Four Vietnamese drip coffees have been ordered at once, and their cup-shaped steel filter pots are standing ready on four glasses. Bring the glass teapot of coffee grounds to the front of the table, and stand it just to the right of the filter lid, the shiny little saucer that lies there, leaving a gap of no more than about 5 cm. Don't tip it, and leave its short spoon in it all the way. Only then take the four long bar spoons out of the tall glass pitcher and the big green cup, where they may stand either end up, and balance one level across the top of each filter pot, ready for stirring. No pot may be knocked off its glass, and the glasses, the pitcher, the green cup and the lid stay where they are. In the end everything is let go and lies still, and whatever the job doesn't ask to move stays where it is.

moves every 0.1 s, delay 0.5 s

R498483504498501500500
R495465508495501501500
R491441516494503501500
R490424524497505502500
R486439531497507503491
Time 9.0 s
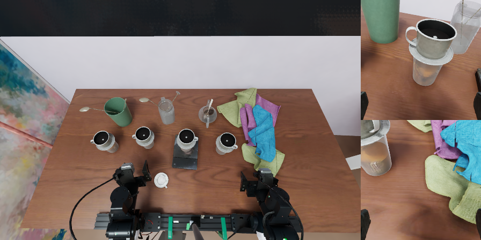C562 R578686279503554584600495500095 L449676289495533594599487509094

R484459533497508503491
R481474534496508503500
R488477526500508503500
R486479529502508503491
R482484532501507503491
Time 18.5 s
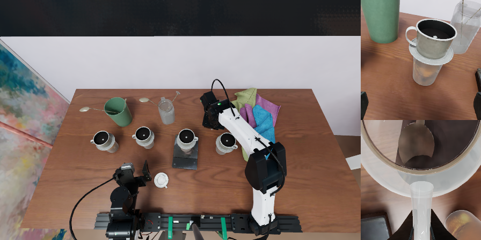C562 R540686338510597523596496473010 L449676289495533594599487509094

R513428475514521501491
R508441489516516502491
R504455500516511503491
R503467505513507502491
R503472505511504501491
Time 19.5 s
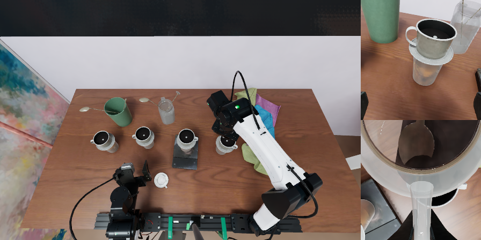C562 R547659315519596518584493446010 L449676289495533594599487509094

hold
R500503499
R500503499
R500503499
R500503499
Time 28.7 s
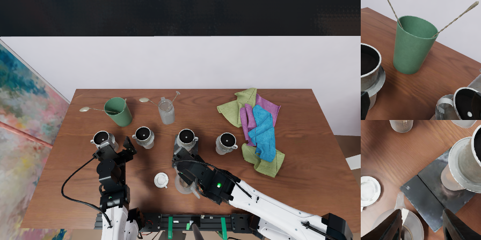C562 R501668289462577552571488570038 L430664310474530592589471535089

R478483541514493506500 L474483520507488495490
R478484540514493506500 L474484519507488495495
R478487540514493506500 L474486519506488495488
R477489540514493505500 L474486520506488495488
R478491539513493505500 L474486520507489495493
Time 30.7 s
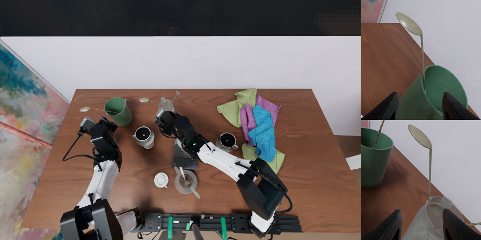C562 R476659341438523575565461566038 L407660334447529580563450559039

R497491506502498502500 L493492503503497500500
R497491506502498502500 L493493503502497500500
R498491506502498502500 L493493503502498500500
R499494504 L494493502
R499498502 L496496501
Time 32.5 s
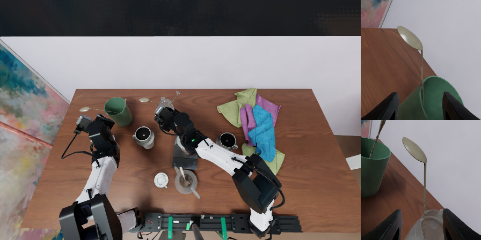C562 R473656346435518574564460566038 L404657337444527579560447560039

R489507512 L492505516
R491508510 L494505513
R493507508 L496503512
R494507507 L497502511
R494507506 L498502510
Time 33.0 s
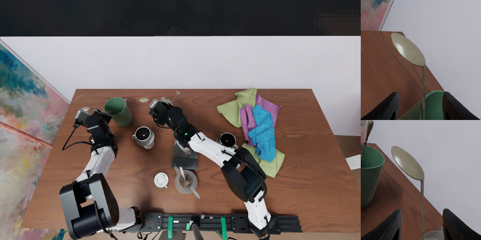C562 R467657354435515574565460565038 L397661345442526577557446562039

R495507506 L498502510
R495508505 L498503510
R495508505 L498503509
R497507503 L500502506
R499507501 L502501504
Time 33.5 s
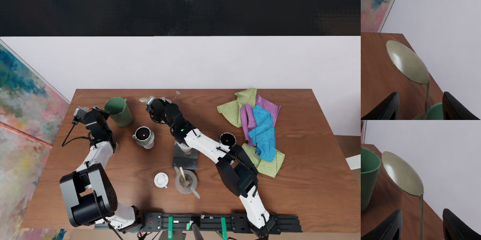C562 R463658358435515574565460565038 L393662350441526577556445562039

R500506500 L503500504
R500506499 L503500503
R500506499 L503501503
R500507499 L503502502
R500506500 L502502502
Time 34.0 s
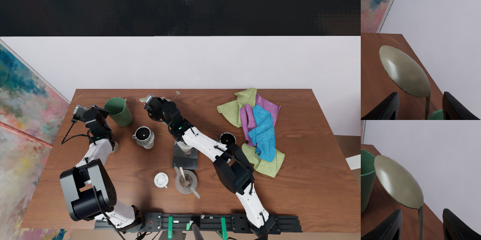C562 R461658361435515574565460565038 L392663352441526577556445562039

R500504500 L501502501
R500503500
hold
hold
hold
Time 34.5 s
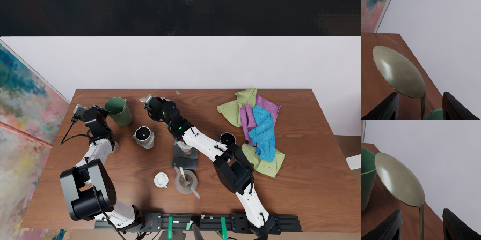C562 R461659361435516574564460565038 L392663353443526578557444560039

R500500500500500501462 L500500499500499500461
R500500500501500501462 L500500499500499500461
R500500500500500501488 L500500499500499500486
hold
hold
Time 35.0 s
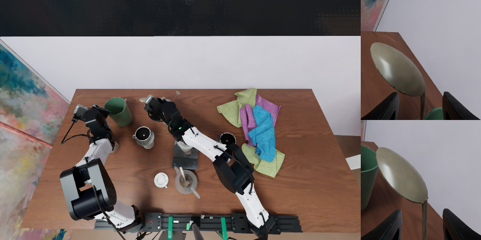C562 R461660360435517574564460566038 L392663353444526578558444560039

hold
R500491498499500501498 L500491499499500501498
R501482497497500502498 L500480499498500502498
R501468496497500503498 L499467498499500503498
R501455494498500504498 L499454496500500504498
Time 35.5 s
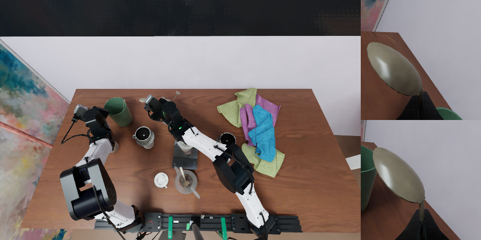C562 R461659361435516574564460566003 L392663353444526578558444560003

R502438492502500506498 L498438494502500505498
R502422490506500508498 L496425494504500506498
R502425491507500509498 L496436494506500506498
R503417490508500509498 L496438493505500506498
R504416489508500508498 L497443491502501504498
R504428489507500507498 L497451492503501504498
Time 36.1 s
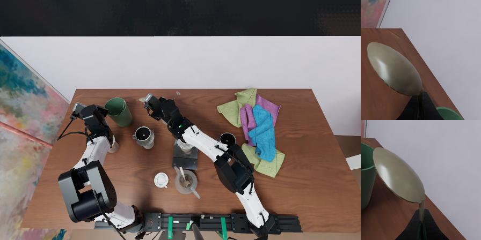C562 R461659361435522573564462567003 L392661353444532576557447564003

R505420487507500507498 L497438491506501505498
R506415486506500506498 L499433490504501504498
R506423486506500506498 L500444492504502504498
R506417484507500507498 L500437491507502504498
R506417482506500506498 L500437489505502503498
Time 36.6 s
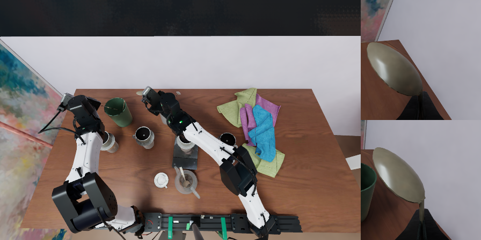C562 R461646361435517574565463566003 L390644352443532576557448564003

R505429484506500506498 L500448491504502503498
R503445486506500506498 L502459493505502504498
R501469487503500503498 L504479494503502503498
R501476488502500502498 L504485494
R501474488503500503498 L504485494
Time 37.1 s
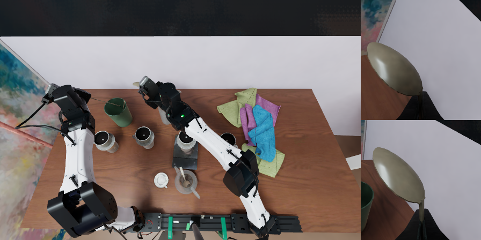C562 R462630360434516574565462566003 L388629351442531576557448564003

R502474489503500503498 L504485494
R502475490503500503498 L503485493
R504475492503501503498 L502487494
R506478494502501503498 L501493496
R505486497
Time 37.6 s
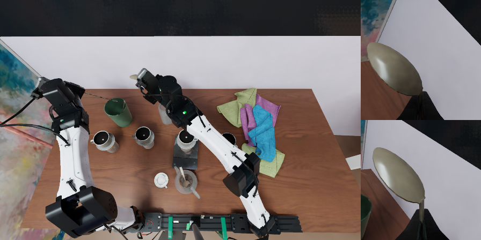C562 R462620359434513574566462565003 L388621351442528577557447562003

R502497500 L500503501
R499506502 L500503501
R499509503 L500503501
R499508503 L499503501
R498508502 L499502501
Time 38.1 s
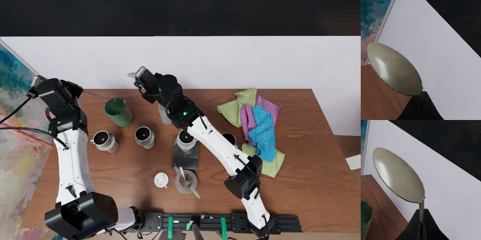C562 R462614356433509574566462564003 L389617349443525578559447560003

R498508502 L500502501
R499507502 L500502501
R498508502 L499502501
R498507502 L499502501
R499507502 L500502501
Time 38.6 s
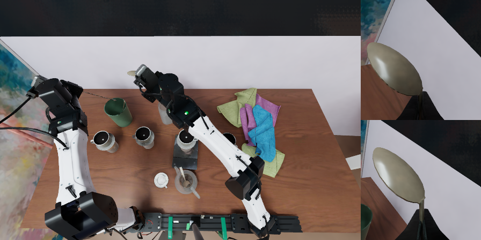C562 R463612355434508574567462564003 L389617349443525578559447560003

R499506487501499498498 L499505490501498496498
R499506472503499496498 L498508478503497493498
R499502461505498495498 L498510470505497491498
R501485452508498496498 L499510466506496490498
R505474450510498498498 L500509467507497489498
R508476451511499497498 L500511468508497489498
R507483465509500497498 L501510477506498491498
R506491467508500496498 L502512477506498490498
R506494464508500495498 L502514475506498489498
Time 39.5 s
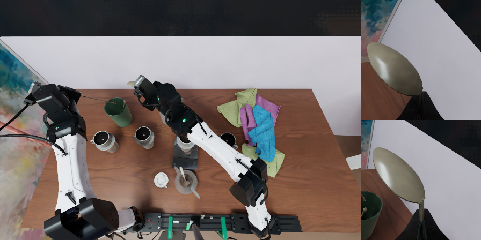C562 R461619348433512573564461566003 L387619343442527577555444562003

R506494457508499494498 L500516468507497488498
R506488465508499496498 L501512476506498491498
R509488466509499496498 L503513478506499490498
R511494464510500494498 L503516477506499489498
R510500457510499492498 L501519471507498488498
